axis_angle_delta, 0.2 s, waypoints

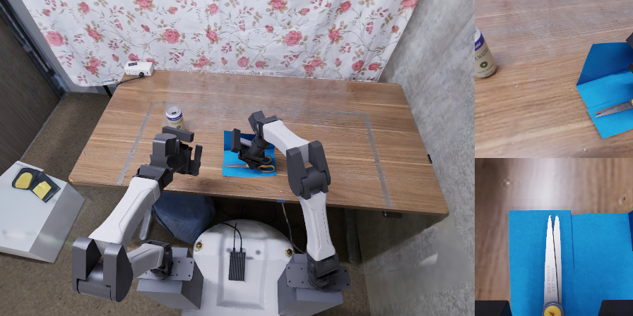R 405 -33 19, -4 45 -89, 100 4 -2, 21. L 317 193 152, 78 -21 -59, -25 -97 0, 74. Camera -189 -11 918, 57 4 -82, 6 -100 -1

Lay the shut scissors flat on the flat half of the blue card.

right position: 0.0 0.0 0.1; rotation: 0.28 -0.48 -0.83 0.8; gripper: 3.5
left position: 0.1 0.0 0.1; rotation: -0.20 0.67 -0.71 0.6; gripper: 7.4
